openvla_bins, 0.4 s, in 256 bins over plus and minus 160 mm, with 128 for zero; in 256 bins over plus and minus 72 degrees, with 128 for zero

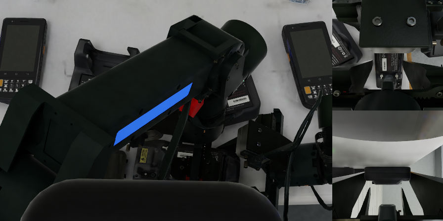R 81 87 912, -88 11 46, -15 86 -49, 68. L 46 61 885, 1 50 87, -14 86 -49, 61. Camera 849, 0 -50 -87

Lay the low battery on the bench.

128 128 128 128 128 128 83 128 131 133 128 128 128 184
